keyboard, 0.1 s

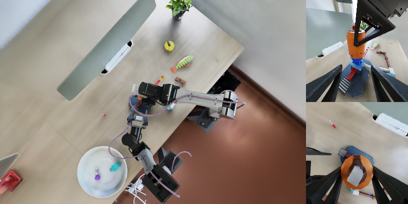R -52 985 138, -49 86 10, 20 0 98, 58. L -73 1020 51, 19 17 97, 98 0 -19, 62. Camera 1176, 0 100 10, 100 0 0

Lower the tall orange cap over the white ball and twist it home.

R> f2 x41
